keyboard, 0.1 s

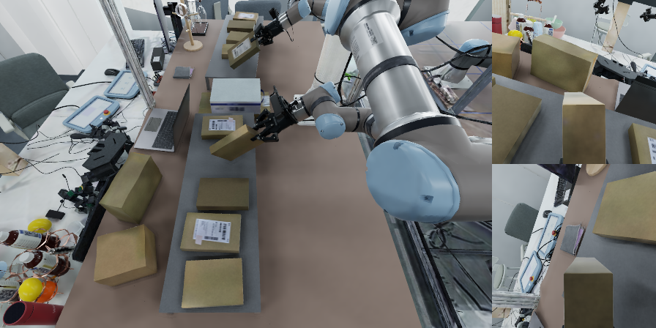R 45 647 1307, -82 57 4, 56 78 29, 36. L 24 642 594, -82 57 -6, -22 -21 95, 32. Camera 918, 0 81 58, 100 0 0

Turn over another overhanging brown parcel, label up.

R> x36 L> f5 i8 q6 j1 x32
